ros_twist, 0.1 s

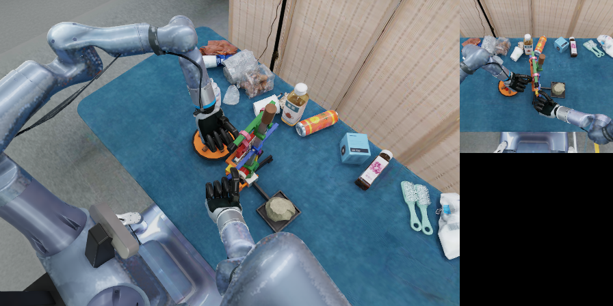R 375 -25 229, 86 50 13, 1 25 -97, 22, tips -7 97 112, -21 119 142, -24 79 88, -41 80 80, -57 82 66. L 436 4 232, 22 -96 -16, 1 16 -99, 10, tips -1 99 113, 19 111 145, 19 78 80, 37 82 73, 54 83 64. Camera 181 -221 850, 32 34 -89, 73 -68 0

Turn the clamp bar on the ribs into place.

right_twist: {linear: {x: 0.000, y: 0.000, z: 0.000}, angular: {x: 0.00, y: 0.00, z: 0.00}}
right_gripper: {position: 0.013}
right_thumb: {thumb_x: 0.000, thumb_y: 0.000, thumb_z: 0.000}
right_index: {index_x: 0.000, index_y: 0.000, index_z: 0.000}
right_middle: {middle_x: 0.000, middle_y: 0.000, middle_z: 0.000}
right_ring: {ring_x: 0.000, ring_y: 0.000, ring_z: 0.000}
right_little: {little_x: 0.000, little_y: 0.000, little_z: 0.000}
left_twist: {linear: {x: 0.000, y: 0.000, z: 0.000}, angular: {x: 0.00, y: 0.00, z: 0.00}}
left_gripper: {position: 0.003}
left_thumb: {thumb_x: 0.000, thumb_y: 0.000, thumb_z: 0.000}
left_index: {index_x: 0.000, index_y: 0.000, index_z: 0.000}
left_middle: {middle_x: 0.000, middle_y: 0.000, middle_z: 0.000}
left_ring: {ring_x: 0.000, ring_y: 0.000, ring_z: 0.000}
left_little: {little_x: 0.000, little_y: 0.000, little_z: 0.000}
